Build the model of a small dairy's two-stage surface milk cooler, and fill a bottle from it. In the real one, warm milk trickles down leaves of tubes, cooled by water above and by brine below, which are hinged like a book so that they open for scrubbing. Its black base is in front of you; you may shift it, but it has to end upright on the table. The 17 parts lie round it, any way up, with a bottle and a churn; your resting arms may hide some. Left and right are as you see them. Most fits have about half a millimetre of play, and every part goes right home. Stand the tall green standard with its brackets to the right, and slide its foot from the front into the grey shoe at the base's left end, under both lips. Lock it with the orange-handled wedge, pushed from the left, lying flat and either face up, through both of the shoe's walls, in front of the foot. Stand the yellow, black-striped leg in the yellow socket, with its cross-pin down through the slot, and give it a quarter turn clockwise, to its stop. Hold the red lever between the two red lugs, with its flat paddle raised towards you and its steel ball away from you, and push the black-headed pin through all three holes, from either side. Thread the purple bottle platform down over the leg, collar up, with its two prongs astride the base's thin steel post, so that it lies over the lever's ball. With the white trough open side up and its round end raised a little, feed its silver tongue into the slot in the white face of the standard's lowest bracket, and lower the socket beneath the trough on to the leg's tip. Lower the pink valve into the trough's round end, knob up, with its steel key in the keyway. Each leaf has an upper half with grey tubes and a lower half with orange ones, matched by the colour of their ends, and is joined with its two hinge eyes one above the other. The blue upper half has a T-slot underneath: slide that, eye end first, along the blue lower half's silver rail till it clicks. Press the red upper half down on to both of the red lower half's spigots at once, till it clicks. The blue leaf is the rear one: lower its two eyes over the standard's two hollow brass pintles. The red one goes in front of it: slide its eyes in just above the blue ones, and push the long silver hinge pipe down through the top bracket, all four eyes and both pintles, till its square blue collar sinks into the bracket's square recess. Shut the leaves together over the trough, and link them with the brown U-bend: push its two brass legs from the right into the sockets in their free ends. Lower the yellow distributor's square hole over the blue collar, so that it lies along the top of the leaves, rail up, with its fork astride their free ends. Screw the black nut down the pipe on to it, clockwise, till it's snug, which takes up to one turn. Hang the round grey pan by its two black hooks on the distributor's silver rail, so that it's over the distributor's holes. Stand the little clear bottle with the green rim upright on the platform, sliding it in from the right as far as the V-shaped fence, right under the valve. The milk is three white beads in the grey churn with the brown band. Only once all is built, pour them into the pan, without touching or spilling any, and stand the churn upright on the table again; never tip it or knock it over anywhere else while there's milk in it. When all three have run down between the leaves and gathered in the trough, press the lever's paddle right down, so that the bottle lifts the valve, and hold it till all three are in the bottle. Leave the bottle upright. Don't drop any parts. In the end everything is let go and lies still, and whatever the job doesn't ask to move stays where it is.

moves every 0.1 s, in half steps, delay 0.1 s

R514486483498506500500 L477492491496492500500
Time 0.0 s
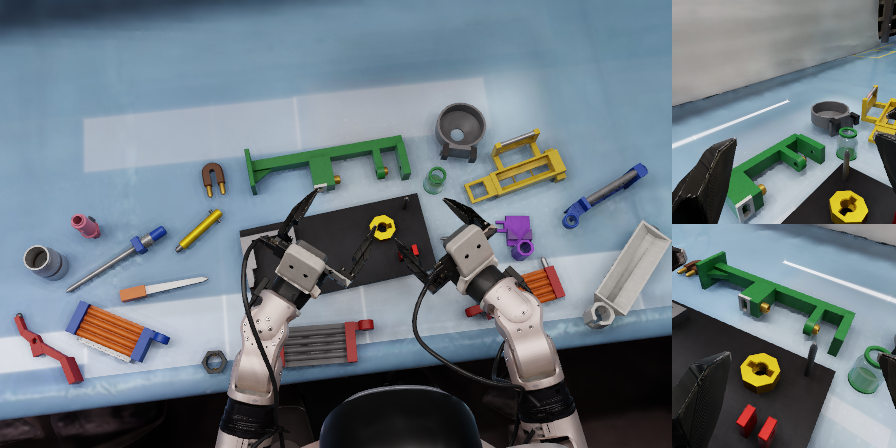C574 R529713312442528577578493562084e568702233 L504702312554503584584503446083e471707227

R528472469496512500500 L456482483492484501500
R543454458496520500500 L436470475488476501500
R547446457496522502500 L433464473488474499500
R547448457494522501500 L435468473488476499500
R552450461494524499500 L433470473488476499500
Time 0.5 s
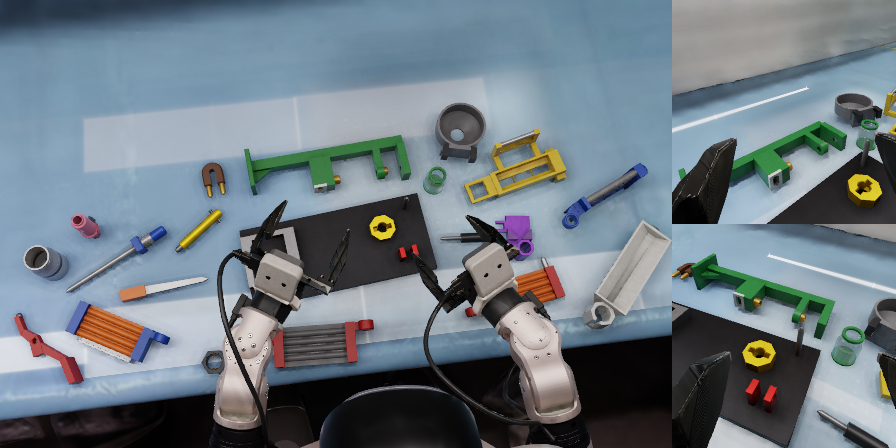C574 R536706304451531581585496553084e570700226 L493698307541511590591500459083e470707222

R560452462492528499500 L429472470486474498500
R562456465490530499500 L429474468486474498500
R562462471488530499500 L427476468486474498500
R557466476488530501500 L425480466484472500500
R548464481491528505500 L427482468484474500500
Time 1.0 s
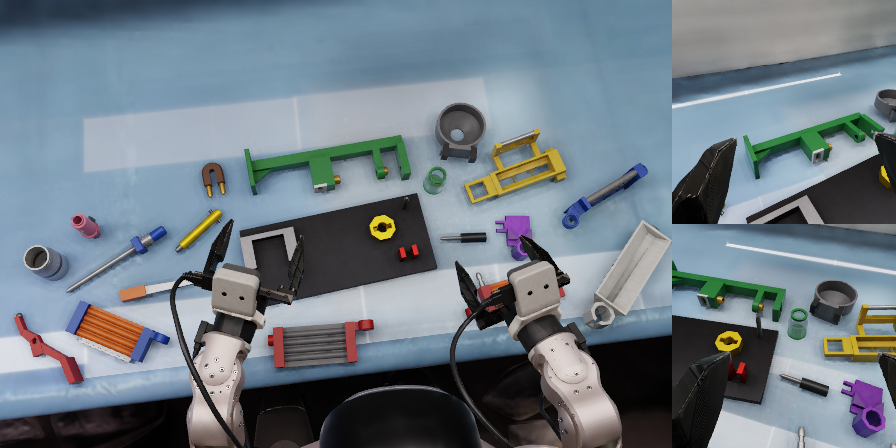C574 R550697298471537588594497533084e575696222 L477692302522520596598496478083e467706220

R549468489491528505500 L435484467484476498500
R555472494490530501500 L435482465487476495500
R555478498490530501500 L437486465489476495500
R557488510490532503500 L433488467488474497500
R558492524490534503500 L427492466488472499500
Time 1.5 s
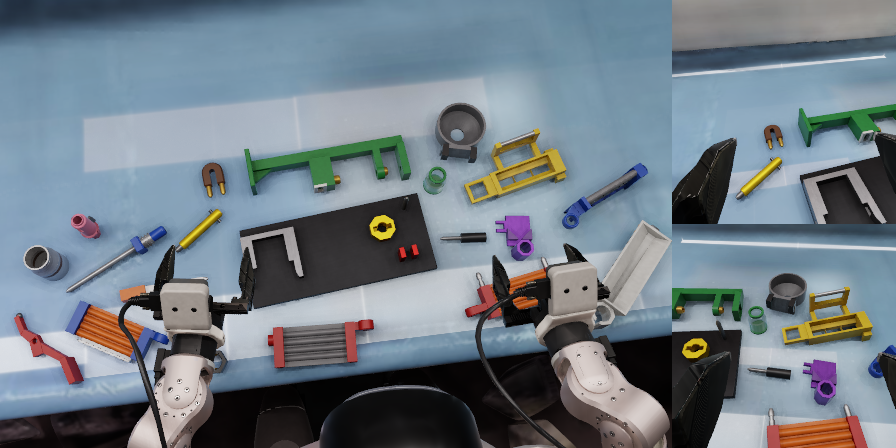C574 R561691296489543590599499512084e583689224 L462690295502531595600495499083e452700217

R555494530490532503500 L429494468486474500500
R545504531489526505500 L423500467486472498500e469470472
R541508533491524505500 L419506467484472498500e469466468
R535508530494522501500e514476522 L423504469486472498500
R524506517494514501500e513478509 L428498474490474497500
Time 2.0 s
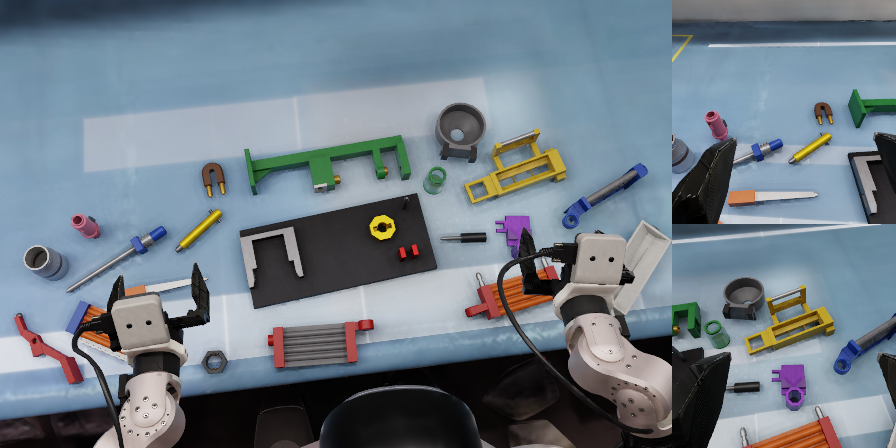C574 R570690303506548588600500493084e587684230 L447690288484541590598497519083e447695213

R515504508498508502500 L436500475490476497500
R512500503 L442500478492478499500
R510498503 L452500481494482499500
R510498501 L459498485494486499500
R510498501 L465498488496488500500
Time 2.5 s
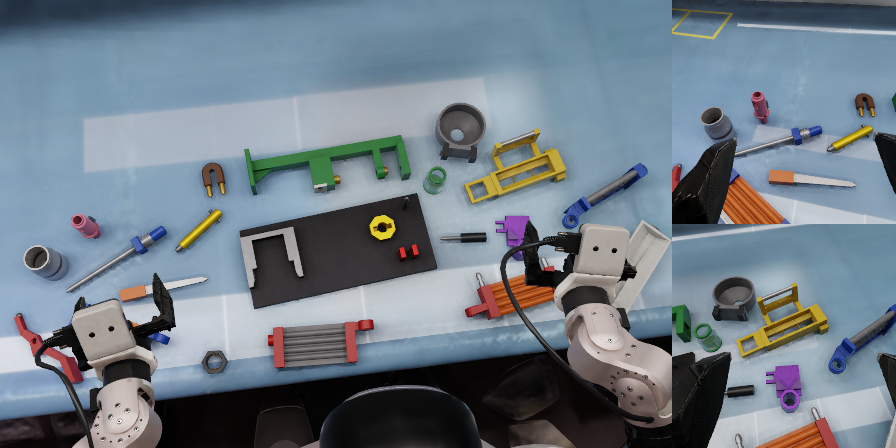C574 R571691304508550586599501490084e588682231 L436690283472547584595498533083e444691210

R508498501 L469498489496490500500
R508496503e506486497 L471500489496488500500e492482485
R506496503e506486497 L473500489496490500500e492480485
L475496491498490500500
L475498491498492500500
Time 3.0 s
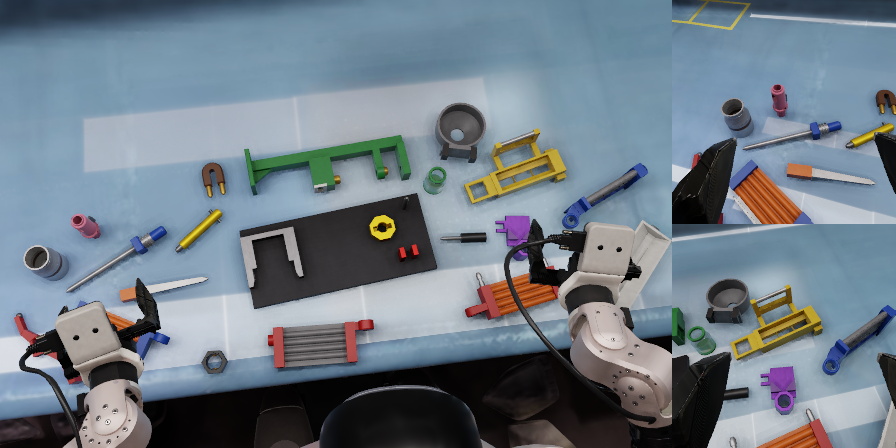C574 R572690304510549586599500488084e589680230 L432691282467550580592500538083e443688208

L479496494500492500500
L483496494500494500500
L487496495
L486496496
L488496497
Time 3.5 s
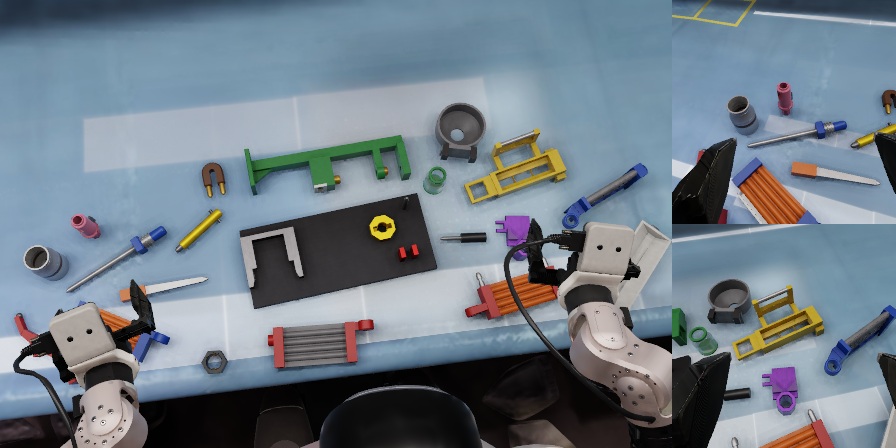C574 R572690304510549587599501488084e589680230 L430691281466551579592500540083e443688208

L488496497
L490496497
L494498497
hold
hold
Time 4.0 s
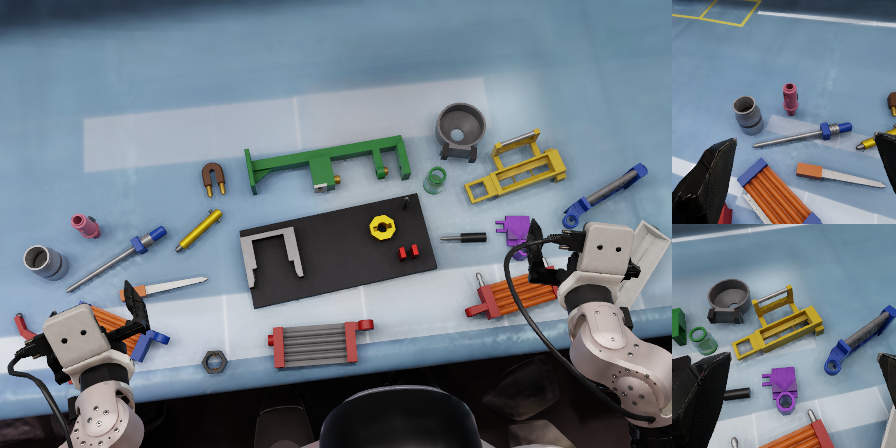C574 R572690304510549586599501488084e589680230 L429691280464551579591500541083e442688208

hold
L514508518500502500500
L529518533502504498500
L543528551504508498500
L546534555504508498500
L543528549502508500500
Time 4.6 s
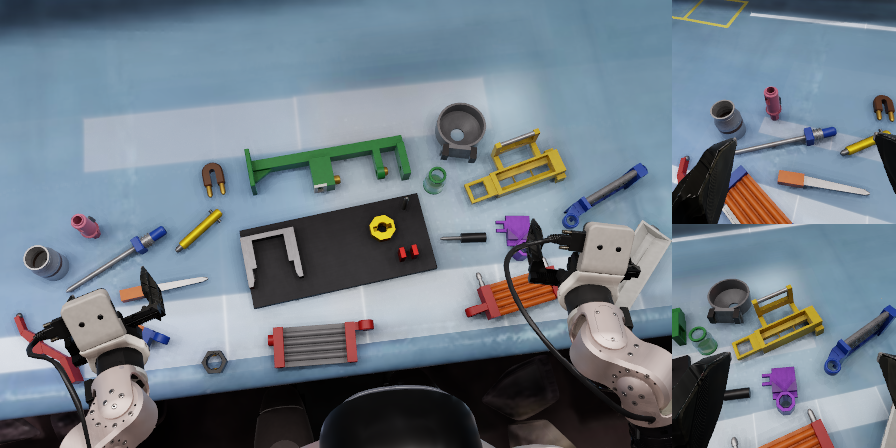C574 R572691304510549586599501488084e589680230 L434693287468550581592497538083e443690212

L545530549502508500500
L546534553502506500500
L552536558502508498500
L538524538502506500500
L538526538500506502500
